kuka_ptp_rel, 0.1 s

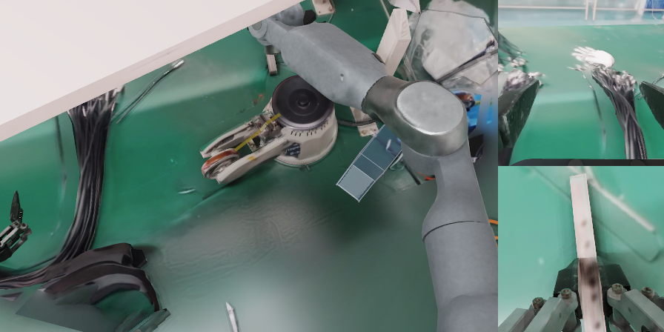R joints 17 68 -66 37 121 -33 37, 806 -277 19, 52 -16 -84, -24 -97 3, 17. L joints 73 -48 -49 -119 -45 35 11, 540 335 236, 93 -26 -28, -27 -96 2, 88. Camera 116 46 1174, 31 -13 -94, -38 -92 0

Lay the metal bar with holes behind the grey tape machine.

R: PTP_REL {A1 0.00, A2 -0.13, A3 0.11, A4 0.29, A5 0.15, A6 -0.01, A7 0.04}
R: GRIP(0.0)
